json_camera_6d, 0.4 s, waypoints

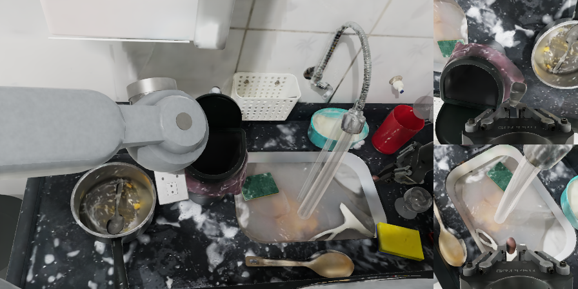R 366 77 822, -38 40 83, 43 -72 54, 15. L -90 12 711, -8 10 99, -98 18 -10, 11. Camera 853, 14 -55 -83
{"right": {"position": [0.366, 0.077, 0.822], "rotation": [-0.819, -0.565, -0.102, 0.431, -0.722, 0.542], "gripper": 0.015}, "left": {"position": [-0.090, 0.012, 0.711], "rotation": [0.183, 0.979, -0.086, -0.980, 0.175, -0.096], "gripper": 0.011}}

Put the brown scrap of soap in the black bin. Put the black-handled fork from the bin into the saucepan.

{"right": {"position": [0.268, 0.086, 0.779], "rotation": [-0.820, -0.404, -0.405, 0.158, -0.840, 0.519], "gripper": 0.008}, "left": {"position": [-0.165, 0.068, 0.735], "rotation": [-0.266, 0.959, -0.096, -0.964, -0.263, 0.045], "gripper": 0.004}}
